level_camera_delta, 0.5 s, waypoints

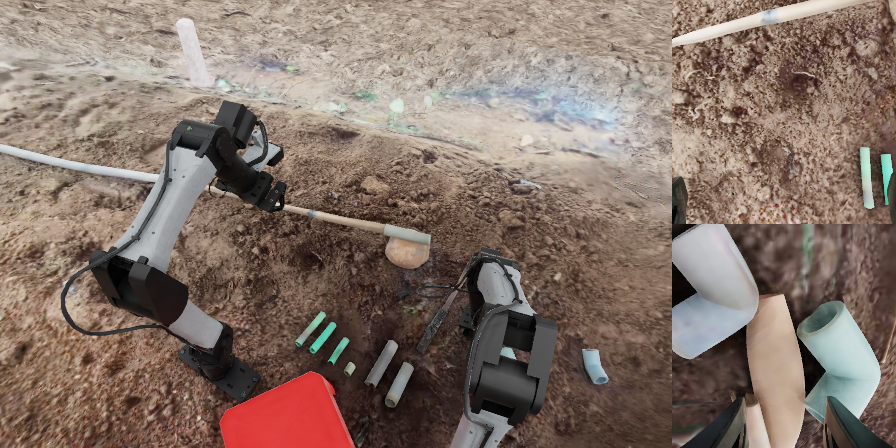R 348 830 371, 30 93 -21, 78 -37 -50, 40. L -162 584 598, 23 89 39, 86 1 -51, 98. Camera 1254, 0 75 66, 100 0 0

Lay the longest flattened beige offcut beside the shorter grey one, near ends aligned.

R508542492502497503501 L500500500500500500501
